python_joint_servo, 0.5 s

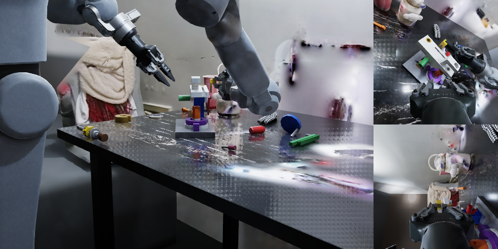R joints -7 58 -73 47 137 -39 -54, 613 -47 155, 32 95 0, 0 0 -100, 12. L joints 13 -39 49 -119 -128 2 -48, 468 -3 162, 50 -47 -72, -1 -84 54, 31. Camera -278 -1018 304, 61 76 -22, 78 -62 0
right.servo_j([-0.120, 1.019, -1.278, 0.824, 2.398, -0.677, -0.947])
right.gripper.move(0.012)
left.servo_j([0.226, -0.687, 0.849, -2.068, -2.234, 0.038, -0.839])
left.gripper.move(0.031)

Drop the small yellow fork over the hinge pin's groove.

right.servo_j([-0.094, 1.028, -1.360, 0.831, 2.453, -0.649, -0.969])
right.gripper.move(0.000)
